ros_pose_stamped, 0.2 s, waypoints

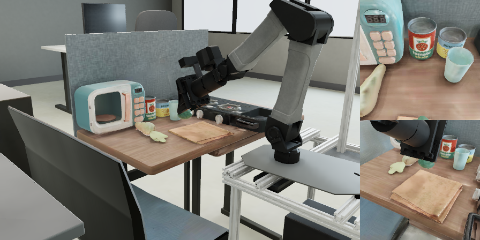R 383 -12 76, 87 -2 -49, -2 -100 0, 46. Camera -388 761 379, 69 -67 -29, -70 -72 0
pose: {position: {x: 0.3829, y: -0.0124, z: 0.0759}, orientation: {x: 0.863, y: -0.006, z: 0.505, w: 0.006}}
gripper: {position: 0.0455}

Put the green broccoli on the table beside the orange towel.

pose: {position: {x: 0.3821, y: -0.0137, z: 0.0755}, orientation: {x: 0.862, y: -0.008, z: 0.507, w: 0.006}}
gripper: {position: 0.0409}
